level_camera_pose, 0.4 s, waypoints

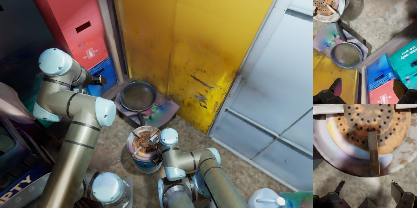R 37 1018 333, -6 100 5, 71 1 70, 79. L -274 626 526, -1 87 49, -100 1 -5, 88. Camera 1366, 0 83 56, 100 0 0
R509754333494600505571501570079 L431656382499587549400501495088

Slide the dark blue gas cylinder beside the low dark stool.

R508759334495600505571501570080
